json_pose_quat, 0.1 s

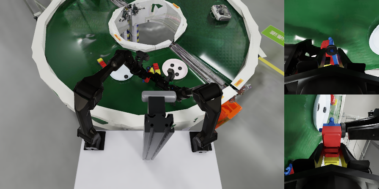R 383 -8 106, 67 72 -20, -1 28 96, 31. L 359 28 128, 16 -39 -91, 60 77 -22, 27. Camera -191 30 936, 47 0 -88, 3 -100 1
{"right": {"position": [0.383, -0.008, 0.106], "rotation": [0.288, 0.209, 0.746, 0.563], "gripper": 0.031}, "left": {"position": [0.359, 0.028, 0.128], "rotation": [0.138, 0.301, 0.929, -0.164], "gripper": 0.027}}

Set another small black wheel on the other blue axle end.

{"right": {"position": [0.383, -0.009, 0.104], "rotation": [0.287, 0.209, 0.748, 0.561], "gripper": 0.015}, "left": {"position": [0.358, 0.029, 0.126], "rotation": [0.133, 0.303, 0.930, -0.161], "gripper": 0.015}}
